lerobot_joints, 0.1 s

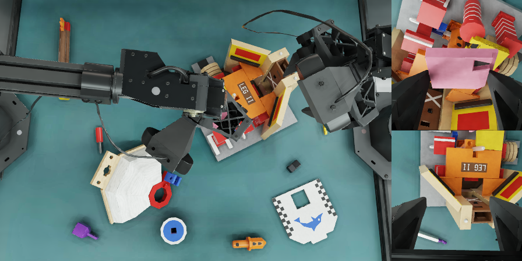R joints -4 -27 25 0 67 -38, 22 -168 255, 2 40 -92, 84 49 23, 61. L joints -2 21 -14 13 71 122, 19 -38 160, 17 -20 -96, 61 79 -5, 53. Camera -158 14 784, 21 -3 -98, 0 -100 3
{"right_j1.pos": -4.0, "right_j2.pos": -27.1, "right_j3.pos": 25.1, "right_j4.pos": -0.4, "right_j5.pos": 66.6, "right_j6.pos": -37.7, "right_grip.pos": 86, "left_j1.pos": -1.6, "left_j2.pos": 21.4, "left_j3.pos": -14.0, "left_j4.pos": 12.6, "left_j5.pos": 71.0, "left_j6.pos": 122.4, "left_grip.pos": 74}

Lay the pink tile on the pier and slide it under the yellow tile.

{"right_j1.pos": -4.1, "right_j2.pos": -27.3, "right_j3.pos": 25.6, "right_j4.pos": -0.3, "right_j5.pos": 66.6, "right_j6.pos": -37.7, "right_grip.pos": 86, "left_j1.pos": -3.5, "left_j2.pos": 22.8, "left_j3.pos": -15.7, "left_j4.pos": 14.6, "left_j5.pos": 65.7, "left_j6.pos": 136.3, "left_grip.pos": 16}
